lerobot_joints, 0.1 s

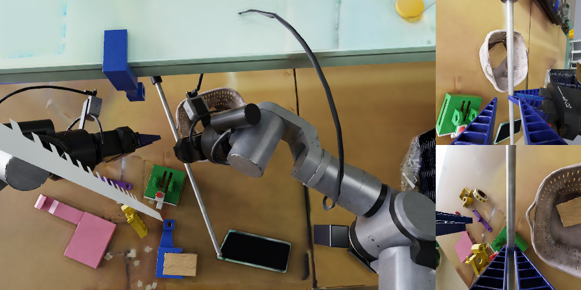R joints -70 -31 55 -83 -77 60 -53, 432 89 159, 18 59 -79, 40 -78 -49, 12. L joints -54 80 -60 -101 124 33 67, 444 153 203, 37 -67 -65, 8 -67 74, 35. Camera 253 2 924, 24 0 -97, 0 -100 0
{"right_j1.pos": -70.2, "right_j2.pos": -31.4, "right_j3.pos": 54.7, "right_j4.pos": -83.4, "right_j5.pos": -76.5, "right_j6.pos": 60.0, "right_j7.pos": -53.2, "right_grip.pos": 11, "left_j1.pos": -54.2, "left_j2.pos": 80.2, "left_j3.pos": -60.0, "left_j4.pos": -100.6, "left_j5.pos": 123.6, "left_j6.pos": 32.8, "left_j7.pos": 67.2, "left_grip.pos": 34}

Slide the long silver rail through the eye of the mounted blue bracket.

{"right_j1.pos": -70.9, "right_j2.pos": -30.4, "right_j3.pos": 54.2, "right_j4.pos": -81.8, "right_j5.pos": -77.9, "right_j6.pos": 59.8, "right_j7.pos": -57.0, "right_grip.pos": 0, "left_j1.pos": -54.2, "left_j2.pos": 80.2, "left_j3.pos": -60.0, "left_j4.pos": -100.6, "left_j5.pos": 123.6, "left_j6.pos": 32.8, "left_j7.pos": 67.2, "left_grip.pos": 33}
